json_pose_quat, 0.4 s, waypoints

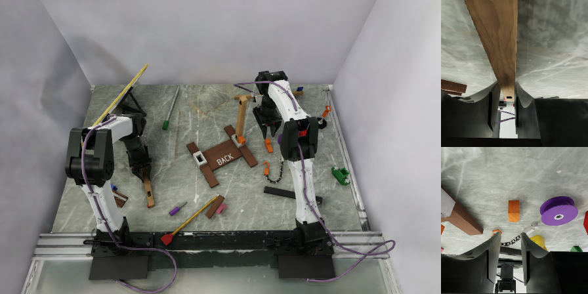R 417 -220 69, -9 -3 -100, 28 -96 1, 29. L 249 262 21, -24 -8 -97, 31 -95 0, 20. Camera -180 -11 963, 51 -2 -86, -1 -100 1
{"right": {"position": [0.417, -0.220, 0.069], "rotation": [0.010, 0.989, 0.143, -0.048], "gripper": 0.029}, "left": {"position": [0.249, 0.262, 0.021], "rotation": [0.020, 0.980, 0.155, -0.126], "gripper": 0.020}}

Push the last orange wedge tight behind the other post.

{"right": {"position": [0.411, -0.225, 0.025], "rotation": [0.009, 0.989, 0.139, -0.055], "gripper": 0.038}, "left": {"rotation": [0.020, 0.980, 0.153, -0.126], "gripper": 0.000}}
